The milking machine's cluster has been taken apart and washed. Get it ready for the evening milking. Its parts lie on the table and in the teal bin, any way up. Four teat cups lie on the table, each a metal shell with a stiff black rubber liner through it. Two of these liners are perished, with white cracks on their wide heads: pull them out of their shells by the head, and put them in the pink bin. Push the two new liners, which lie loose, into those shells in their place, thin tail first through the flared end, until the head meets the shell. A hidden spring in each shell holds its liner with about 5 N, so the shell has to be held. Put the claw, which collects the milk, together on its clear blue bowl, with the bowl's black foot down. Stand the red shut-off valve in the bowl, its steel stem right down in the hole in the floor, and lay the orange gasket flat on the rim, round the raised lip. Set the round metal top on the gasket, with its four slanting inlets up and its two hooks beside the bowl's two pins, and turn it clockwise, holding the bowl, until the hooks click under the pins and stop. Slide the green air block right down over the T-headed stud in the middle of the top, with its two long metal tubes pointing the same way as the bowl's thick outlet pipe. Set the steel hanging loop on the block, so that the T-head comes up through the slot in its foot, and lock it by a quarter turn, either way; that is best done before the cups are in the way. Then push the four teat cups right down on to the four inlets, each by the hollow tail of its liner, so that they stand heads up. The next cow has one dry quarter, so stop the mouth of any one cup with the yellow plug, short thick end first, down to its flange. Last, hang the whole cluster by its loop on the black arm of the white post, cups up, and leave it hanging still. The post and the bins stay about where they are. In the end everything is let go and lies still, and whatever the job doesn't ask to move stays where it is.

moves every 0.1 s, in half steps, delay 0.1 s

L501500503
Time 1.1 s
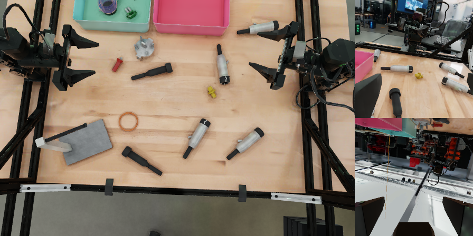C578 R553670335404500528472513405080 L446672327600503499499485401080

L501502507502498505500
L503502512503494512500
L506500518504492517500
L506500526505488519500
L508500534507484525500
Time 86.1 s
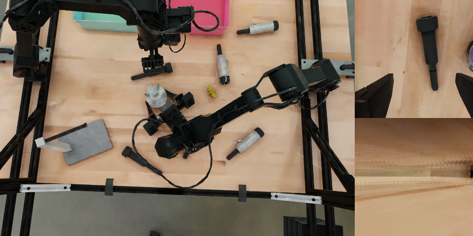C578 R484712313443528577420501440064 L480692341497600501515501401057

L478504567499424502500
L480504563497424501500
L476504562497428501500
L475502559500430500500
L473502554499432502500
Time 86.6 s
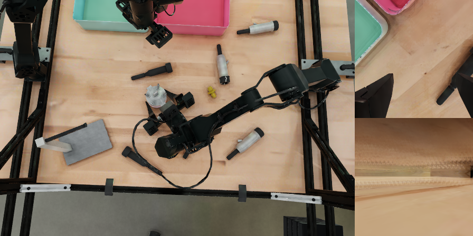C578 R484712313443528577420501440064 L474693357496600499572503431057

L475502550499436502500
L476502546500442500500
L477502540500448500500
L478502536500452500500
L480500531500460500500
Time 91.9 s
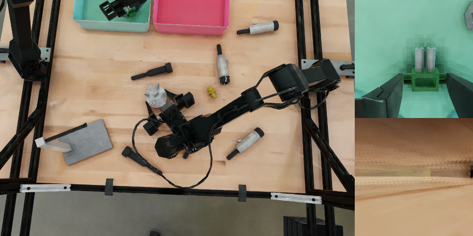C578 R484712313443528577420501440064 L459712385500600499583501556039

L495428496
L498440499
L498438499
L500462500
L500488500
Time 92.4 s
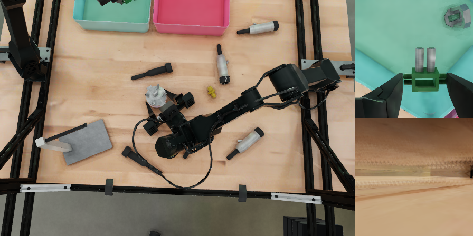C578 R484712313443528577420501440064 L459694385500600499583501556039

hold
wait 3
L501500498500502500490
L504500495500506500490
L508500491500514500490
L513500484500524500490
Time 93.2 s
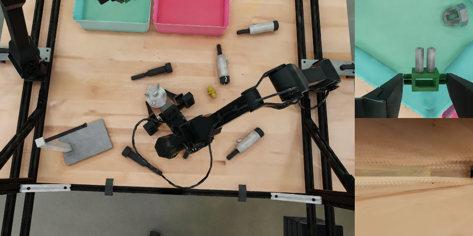C578 R484712313443528577420501440064 L459694385500600499584501554039

L517500479500530500490
L521500472502538501490
L522500468502544501490
L524500463500550500490
L528500460500554500490
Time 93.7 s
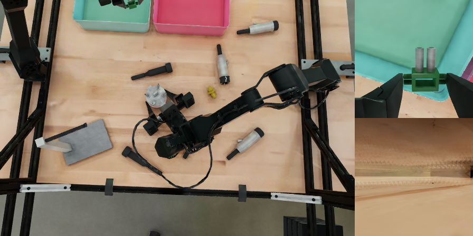C578 R484712313443528577420501440064 L463694379499600499597501526039

L530500454502560501490
L529500452502562501490
L530500445502566501490
L529498443502570501490
L528500440501572503490
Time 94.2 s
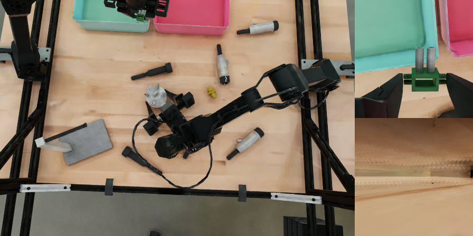C578 R484712313443528577420501440064 L470694368499600500596501473039

L526500437502576501490
L525502437502576501490
L524502434502576501490
L520500432502578501490
L518498432502578501490
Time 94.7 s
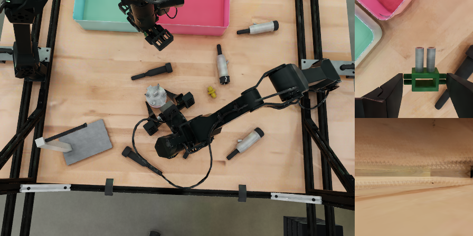C578 R484712313443528577420501440064 L478694351499600501554501416039

L516500431502578501490
L513500434503574499490
L511500433503572499490
L508500436502570501490
L507500438502568501490
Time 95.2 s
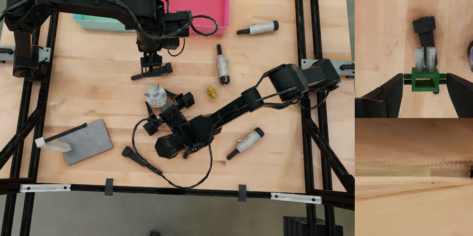C578 R484712313443528577420501440064 L481694336499600502498502400039

L504500439503566499490
L503500442503562499490
L501502446502556501490
L499500452502552501490
L496500457500546500490
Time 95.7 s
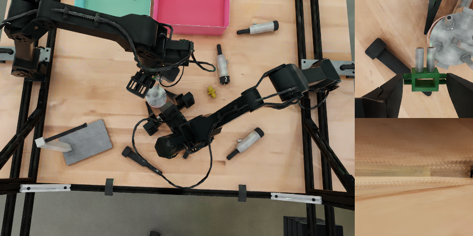C578 R484712313443529577420501440064 L482694322500600502447502415039

L498500462500542500490
L499500467502534501490
L498500473500528500490
L497498481500520500490
L498500488500512500490
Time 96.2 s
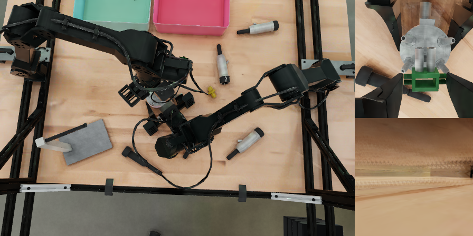C578 R484712313443529577420501440064 L482695313501600502424502435039

L500500496
hold
hold
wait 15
L504500495
L512500488500500504490
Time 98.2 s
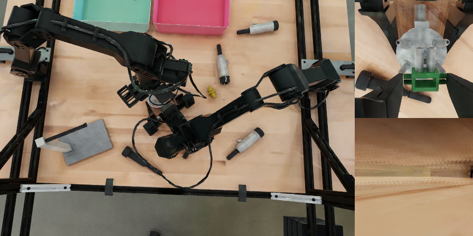C578 R484712313443529577420501440064 L482694312501600502422502438039

L513502486
L508502492
hold
hold
hold
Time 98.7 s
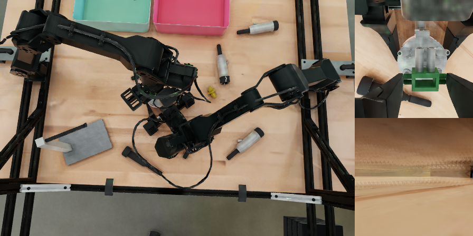C578 R484712313443529577420501440064 L484695310499600503421501438039

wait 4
L499502497
L498504499
L497508501
L500506500
L500508500
L498506499
L498508499
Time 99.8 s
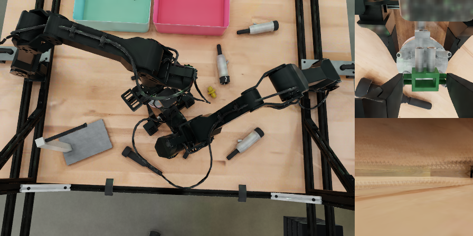C578 R484712313443529577420501440064 L484697310499600503421501438039

L500508500
L500510500
L500506500
L497508501
L500508500
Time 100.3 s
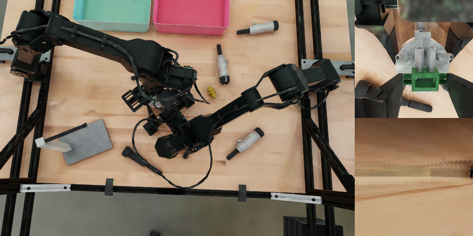C578 R484712313443529577420501440064 L484698310499600503421501438039

L500512500
L498508499
L500508500
L500508500
L500510500
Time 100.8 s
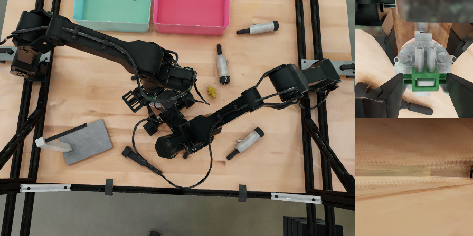C578 R484712313443529577420501440064 L484700310499600503421501438039

L500506500
L498508499
L497510501
L500510500
L499506502
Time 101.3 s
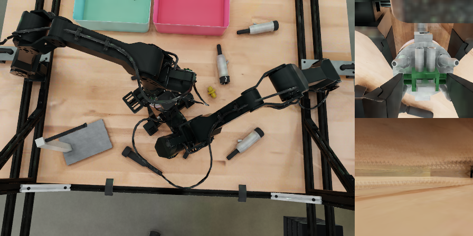C578 R484712313443529577420501440064 L484702310499600503421501438039

hold
L500500500
hold
hold
hold
hold
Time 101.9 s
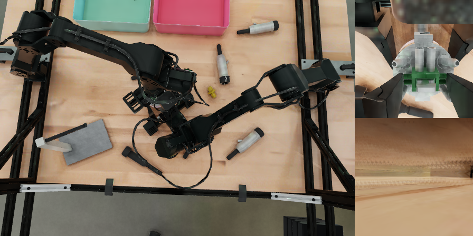C578 R484712313443529577420501440064 L484702310499600503421501438039

L500500500500500500514
L501500498500500500512
L500500500500500500511
hold
hold
hold
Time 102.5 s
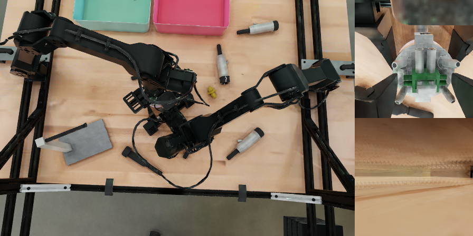C578 R484712313443529577420501440064 L484702310499600503421501438049

hold
L500470500
L497442501
L500438500
L500452500
L500478500
L500494500
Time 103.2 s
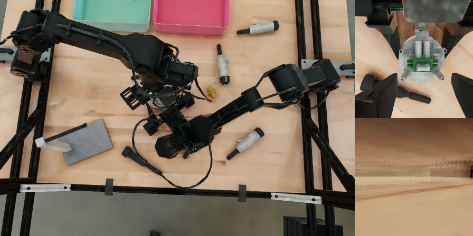C578 R484712313443529577420501440064 L484691310499600503421501438049

hold
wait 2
L500498511499492497500
L504498547498470490500
L503496595497442486500
L499496632496420479500
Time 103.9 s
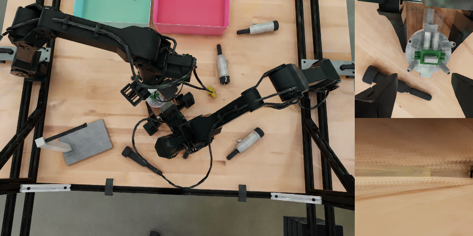C578 R484712313443529577420501440064 L484691316502600502431503428049

L484496652494406474500
L467498660493398471500
L451502651493400471500
L445506631494412474500
L449506596496432479500
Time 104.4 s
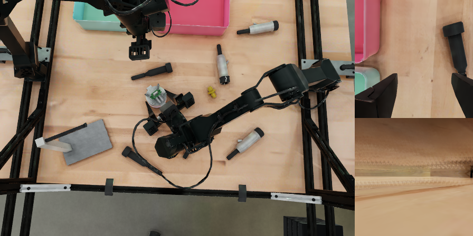C578 R484712313443529577420501440064 L477690353522597508508507401049

L465504557497458488500
L484502522498482495500
L498500504
hold
hold
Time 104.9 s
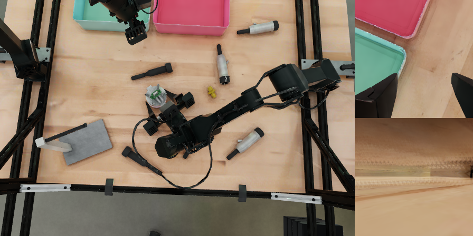C578 R484712313443529577420501440064 L470691364527595513534504406049

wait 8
L498504510501498498500
L496512540503488493500
L491522579506476485500
L480526609509466478500
L465528624512462477500
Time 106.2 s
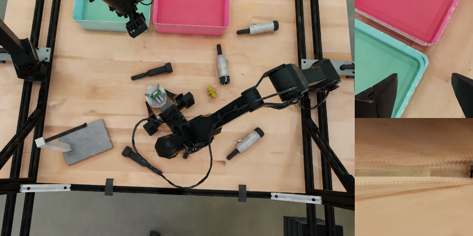C578 R484712313443529577420501440064 L469694374532593519544503410049

L453524626515462476500
L447522610513464479500
L449518585511470483500
L465508552508482491500
L484504522503494497500
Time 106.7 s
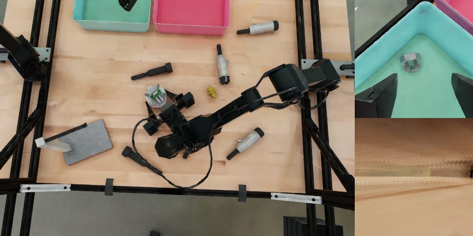C578 R484712313443529577420501440064 L458700400539584539569502427049

L498498504
hold
hold
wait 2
L507510505501492498494
L512518512501484498494
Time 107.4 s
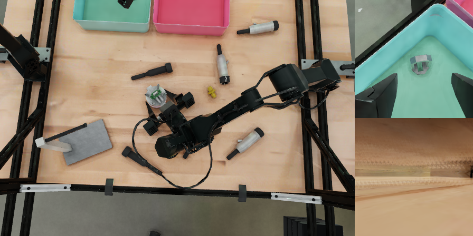C578 R484712313443529577420501440064 L457700401539583541570502429048

L514524513501480498500
L512526512500480500500
L509516508500488500500
L509514510
L510518513
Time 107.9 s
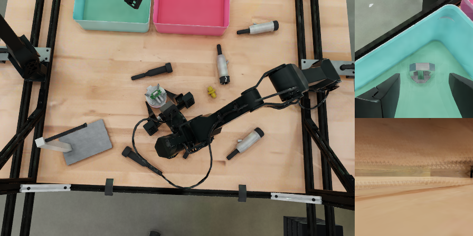C578 R484712313443529577420501440064 L460705404533583546579502439044

L511524515
L510524513
L511518511
L504510506500500500460
L502504501500500500460
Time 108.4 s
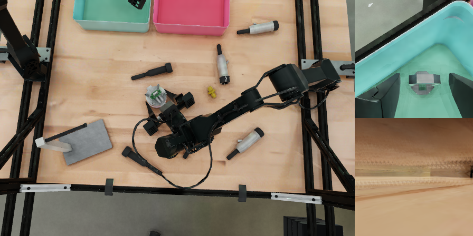C578 R484712313443529577420501440064 L462710406533583546579502439038

L501502498500500500469
L500500500500500500473
L498502499498500499473
L500502500498500499473
L498456499
L499410497
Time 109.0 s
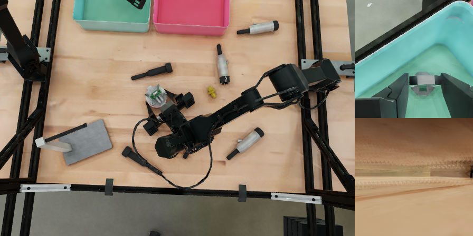C578 R484712313443529577420501440064 L462708407533583545579502439028

L500430500
L500476500
L497502501
hold
hold
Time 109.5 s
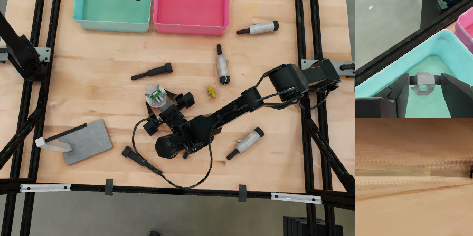C578 R484712313443529577420501440064 L462699407533583545579502439028

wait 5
L502498490
L509488463
L517476425496498498490
L519466393
L512460373494496498490
L497458362497496497490
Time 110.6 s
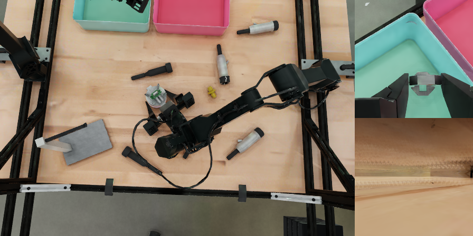C578 R484712313443529577420501440064 L465694390533583544579501439028

L485456361498498495490
L473458374500498496490
L465464392500498494490
L463470413501498492490
L467478438501498492490
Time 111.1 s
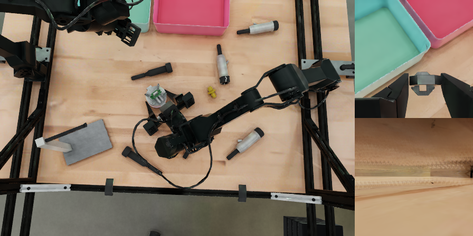C578 R484712313443529577420501440064 L460683359536582545580497441028

L480484465
L490494487
L499498497
hold
hold
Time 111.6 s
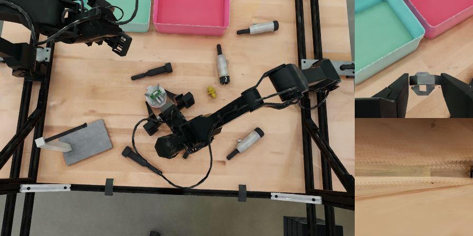C578 R484712313443529577420501440064 L456681353538581546581496441028

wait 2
L508498491500502500490
L530498460499508502490
L557500422498514504490
L572506385498520506490
L573512357498524506490
L562518344500524504490
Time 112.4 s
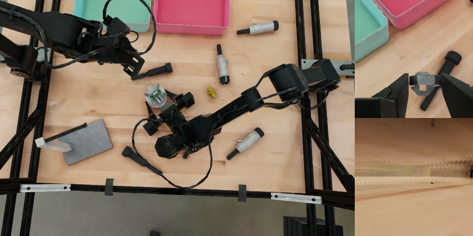C578 R484712313443529577420501440064 L469682331540582540572498431028

L546522346501522503490
L527524370503518503490
L512516416501510503490
L505506467
L502502494
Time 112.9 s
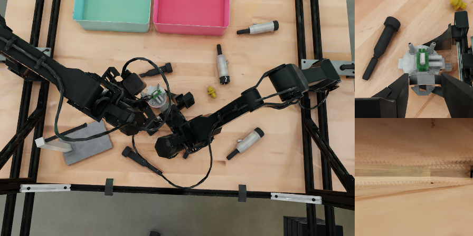C578 R484712313443529577420501440064 L476687305543583536563501422028

hold
hold
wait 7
L515500511
L542504533502500501490
L552504541
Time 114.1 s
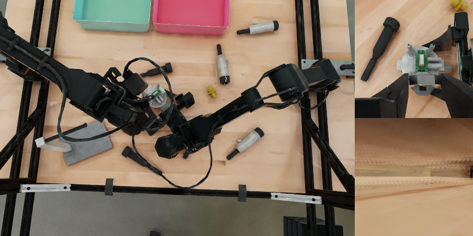C578 R484712313443529577420501440064 L478687307543583536563501423028

L529502523
L507498503
hold
hold
hold
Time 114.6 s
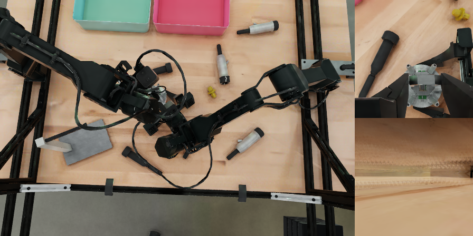C578 R484712313443529577420501440064 L483688311543583536563502422028

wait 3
L498502499
L500506500
L499510502
L500508500
L500508500
L500510500
L499512502
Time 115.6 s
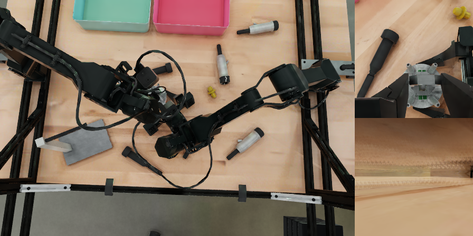C578 R484712313443529577420501440064 L483690311543583536563502422028

L500512500
L501510498
L501508498
L500504500
hold
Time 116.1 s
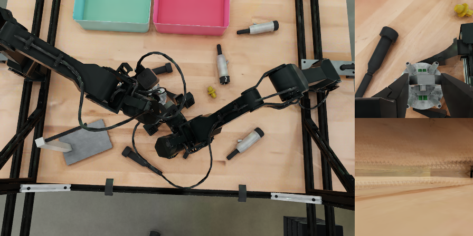C578 R484712313443529577420501440064 L483692311543583536563501422028

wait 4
L500500500
hold
hold
L500500500500516500490
L500498500501532498490
L500498500503542499490
L501498498503542499490
